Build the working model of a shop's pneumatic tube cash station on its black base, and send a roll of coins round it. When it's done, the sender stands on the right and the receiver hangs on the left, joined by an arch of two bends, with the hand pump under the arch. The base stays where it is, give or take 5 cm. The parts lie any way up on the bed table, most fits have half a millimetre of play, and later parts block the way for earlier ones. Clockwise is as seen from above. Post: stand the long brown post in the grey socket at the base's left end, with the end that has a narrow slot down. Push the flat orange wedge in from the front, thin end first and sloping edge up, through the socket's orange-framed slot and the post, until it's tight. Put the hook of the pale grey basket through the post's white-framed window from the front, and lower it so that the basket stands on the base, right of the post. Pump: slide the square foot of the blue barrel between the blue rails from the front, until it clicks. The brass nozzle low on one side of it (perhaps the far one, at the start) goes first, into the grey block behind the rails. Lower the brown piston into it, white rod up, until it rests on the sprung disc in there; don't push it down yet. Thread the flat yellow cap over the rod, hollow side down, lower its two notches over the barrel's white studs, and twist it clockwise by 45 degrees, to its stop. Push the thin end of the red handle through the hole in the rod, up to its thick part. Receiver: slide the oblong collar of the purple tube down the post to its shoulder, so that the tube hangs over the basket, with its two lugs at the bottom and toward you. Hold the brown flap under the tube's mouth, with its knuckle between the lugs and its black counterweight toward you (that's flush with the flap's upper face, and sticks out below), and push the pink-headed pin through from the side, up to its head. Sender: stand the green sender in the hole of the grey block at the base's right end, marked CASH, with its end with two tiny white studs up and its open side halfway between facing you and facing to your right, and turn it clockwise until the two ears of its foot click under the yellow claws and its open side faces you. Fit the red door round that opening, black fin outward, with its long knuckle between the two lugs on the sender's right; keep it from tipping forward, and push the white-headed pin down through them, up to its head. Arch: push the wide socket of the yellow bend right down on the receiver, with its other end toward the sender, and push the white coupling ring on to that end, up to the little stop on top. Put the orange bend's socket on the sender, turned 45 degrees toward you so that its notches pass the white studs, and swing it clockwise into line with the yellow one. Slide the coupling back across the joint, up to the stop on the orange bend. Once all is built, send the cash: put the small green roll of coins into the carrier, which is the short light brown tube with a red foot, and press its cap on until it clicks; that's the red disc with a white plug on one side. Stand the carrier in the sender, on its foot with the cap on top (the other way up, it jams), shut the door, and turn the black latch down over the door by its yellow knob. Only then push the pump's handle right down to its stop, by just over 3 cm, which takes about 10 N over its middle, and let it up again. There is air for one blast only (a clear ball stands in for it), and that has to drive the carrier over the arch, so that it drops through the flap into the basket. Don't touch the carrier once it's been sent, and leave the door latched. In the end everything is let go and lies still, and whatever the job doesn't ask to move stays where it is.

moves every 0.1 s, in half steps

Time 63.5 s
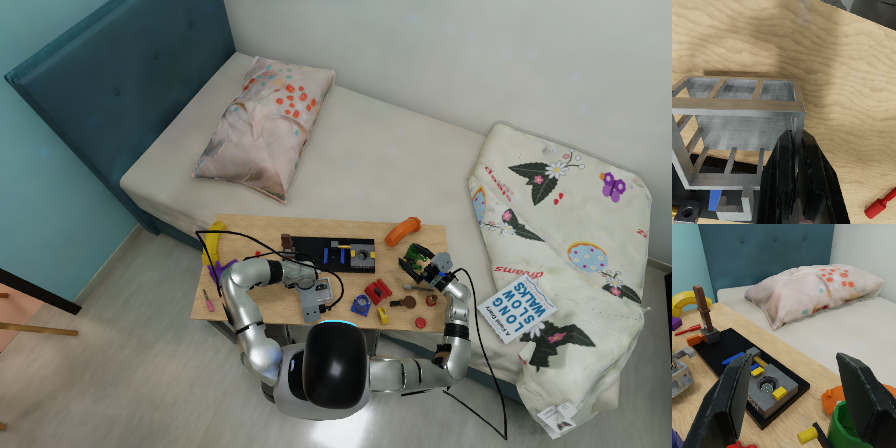C561 R554736357429500571571500571060e576738281 L483775337500600500405500470004e448703323

L492498543501386498497
L492498547501384498497e499526502
L493498546499384497497e504530504
L495496547501384498497
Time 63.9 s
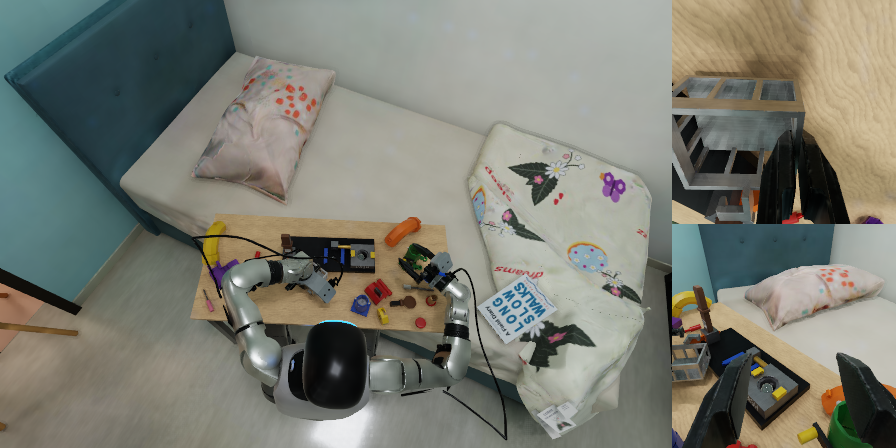C561 R554736357429500571571500571060e576738281 L481776344499600500446499416003e448707323

L496492545501398498497
L496494540501408498497
L498492544501438498497
L500492549501460498497
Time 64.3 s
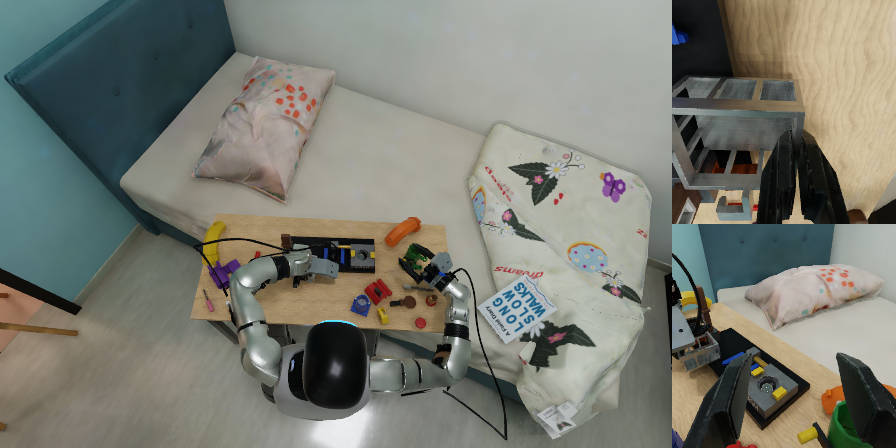C561 R554736357429500571571500571060e576738281 L480777351498600499492499400004e452710325

L502492537504482497497
L503490521504492497497
L502490510
L503492508
